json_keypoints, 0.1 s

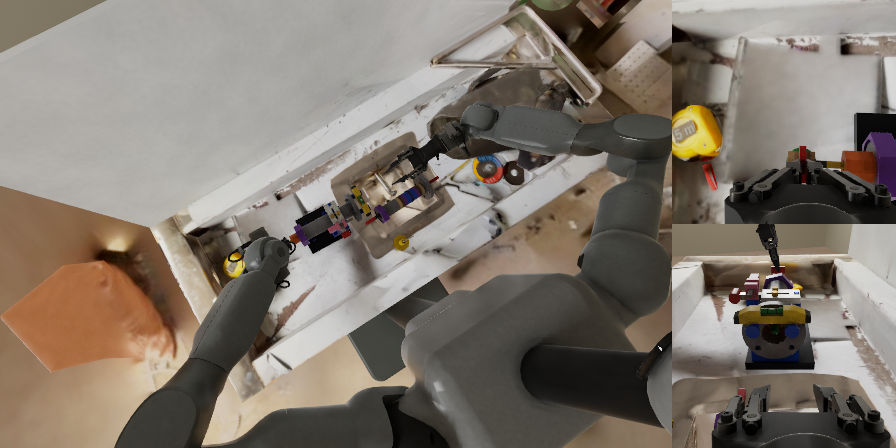R 452 -147 140, 3 88 -47, 100 -3 0, 46. L 447 291 138, 26 1 -97, -1 -100 -1, 7. Camera 264 182 1069, 16 -9 -98, -52 -85 0
{"right": {"points": [448.5, -253.0, 196.6, 419.2, -146.2, 139.9, 485.4, -148.5, 140.1]}, "left": {"points": [415.3, 289.7, 253.8, 446.4, 277.7, 137.8, 446.7, 304.5, 138.2]}}

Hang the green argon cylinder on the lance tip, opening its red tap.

{"right": {"points": [448.5, -252.9, 196.6, 419.4, -146.0, 139.9, 485.3, -148.3, 140.1]}, "left": {"points": [413.8, 284.6, 255.0, 444.7, 274.3, 139.0, 445.0, 294.3, 139.0]}}
